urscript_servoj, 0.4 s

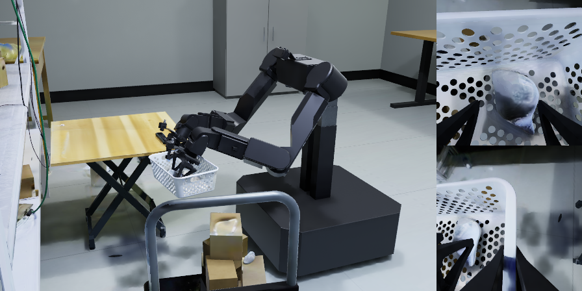R joints -42 -1 38 -76 -29 -31 63, 592 18 531, 62 30 -73, 19 -96 -23, 11. L joints 41 -12 -38 79 28 36 -72, 588 129 502, 55 -6 -83, 3 -100 8, 71. Camera 987 1689 1200, -32 -88 -34, -94 34 0
servoj([-0.7354, -0.0123, 0.6618, -1.3208, -0.5089, -0.5347, 1.1070]) # right
rq_move(226) # right
servoj([0.7219, -0.2173, -0.6717, 1.3770, 0.4961, 0.6353, -1.2600]) # left
rq_move(74) # left

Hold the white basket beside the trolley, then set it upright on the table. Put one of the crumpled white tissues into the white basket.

servoj([-0.7358, -0.0119, 0.6635, -1.3208, -0.5114, -0.5351, 1.1066]) # right
rq_move(255) # right
servoj([0.7819, -0.2339, -0.6819, 1.4527, 0.4608, 0.6789, -1.4011]) # left
rq_move(71) # left
